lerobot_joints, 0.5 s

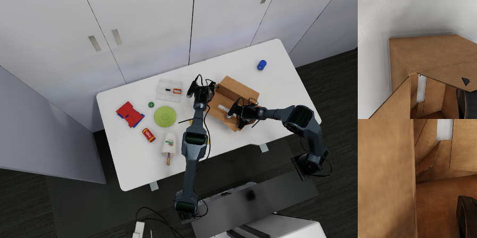R joints 35 124 -65 -26 40 17, 313 -150 98, 11 -24 -97, 63 -73 25, 0. L joints -29 140 -115 -15 49 -63, 473 3 159, 18 -35 -92, 65 -66 37, 0. Camera 48 321 1455, 26 -9 -96, -32 -95 0
{"right_j1.pos": 35.0, "right_j2.pos": 123.9, "right_j3.pos": -64.9, "right_j4.pos": -25.7, "right_j5.pos": 39.7, "right_j6.pos": 16.6, "right_grip.pos": 0, "left_j1.pos": -28.7, "left_j2.pos": 140.3, "left_j3.pos": -115.0, "left_j4.pos": -14.7, "left_j5.pos": 49.1, "left_j6.pos": -62.8, "left_grip.pos": 0}

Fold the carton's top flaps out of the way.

{"right_j1.pos": 35.4, "right_j2.pos": 123.4, "right_j3.pos": -63.8, "right_j4.pos": -27.0, "right_j5.pos": 39.2, "right_j6.pos": 18.1, "right_grip.pos": 0, "left_j1.pos": -27.5, "left_j2.pos": 142.8, "left_j3.pos": -119.4, "left_j4.pos": -14.2, "left_j5.pos": 51.3, "left_j6.pos": -62.9, "left_grip.pos": 0}
